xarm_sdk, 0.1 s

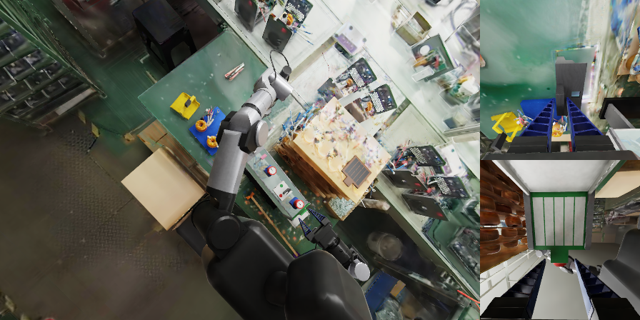R 267 -92 251, 8 97 -24, -100 8 0, 60. L 472 401 133, 0 0 -100, -8 -100 0, 26. Camera 75 312 1058, 18 -4 -98, 71 -68 16
right.set_servo_cartesian([266.7, -92.4, 251.1, -179.7, 76.4, -94.4])
right.set_gripper_position(491)
left.set_servo_cartesian([472.5, 401.5, 132.6, 179.8, 0.0, -4.6])
left.set_gripper_position(216)

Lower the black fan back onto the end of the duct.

right.set_servo_cartesian([266.0, -114.4, 254.1, -180.0, 75.9, -94.9])
right.set_gripper_position(496)
left.set_servo_cartesian([473.1, 402.2, 133.7, 180.0, -0.1, -4.5])
left.set_gripper_position(0)
